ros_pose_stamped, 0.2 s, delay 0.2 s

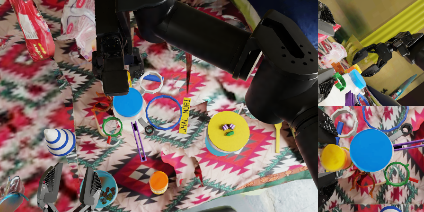R 516 27 172, 1 3 -100, 12 99 3, 51. L 301 172 195, 92 -37 12, -23 -76 -60, 61. Camera 158 6 865, 34 -8 -94, -23 -97 0
right_pose: {position: {x: 0.5157, y: 0.0271, z: 0.1717}, orientation: {x: 0.060, y: 0.998, z: 0.013, w: 0.006}}
right_gripper: {position: 0.0511}
left_pose: {position: {x: 0.3014, y: 0.1720, z: 0.1945}, orientation: {x: -0.576, y: 0.327, z: -0.742, w: 0.103}}
left_gripper: {position: 0.0610}

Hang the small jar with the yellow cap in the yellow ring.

right_pose: {position: {x: 0.5152, y: 0.0276, z: 0.1611}, orientation: {x: 0.060, y: 0.998, z: 0.013, w: 0.006}}
right_gripper: {position: 0.0091}
left_pose: {position: {x: 0.3015, y: 0.1720, z: 0.1945}, orientation: {x: -0.576, y: 0.328, z: -0.742, w: 0.102}}
left_gripper: {position: 0.0621}
